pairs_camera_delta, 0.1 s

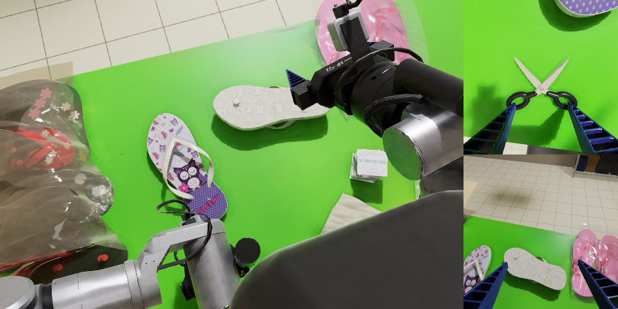R 140 -158 722, -39 -51 77, 87 -47 13, 103. L -25 246 878, 0 29 96, 89 -43 14, 74. Camera 926, 0 -29 -96

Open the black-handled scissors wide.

L: position x=-7 y=-4 z=+2 rotation rx=+0.0 ry=-8.0 rz=-26.3 grip=+3
